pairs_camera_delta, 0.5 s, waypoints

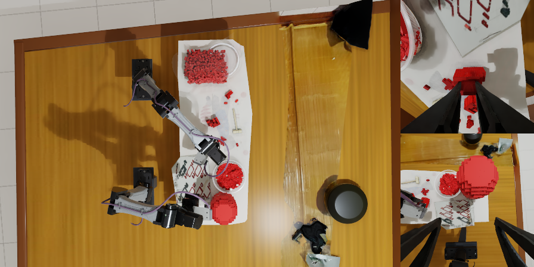R -5 321 1705, 49 0 87, 0 100 0, 90. L 35 62 1918, 3 6 100, -92 -39 5, 23. Camera 1996, -4 0 -100

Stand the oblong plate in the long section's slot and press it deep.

R: position x=+0 y=+0 z=+0 | L: position x=-2 y=-5 z=+26 rotation rx=+2.3 ry=-2.2 rz=-0.1 grip=-23
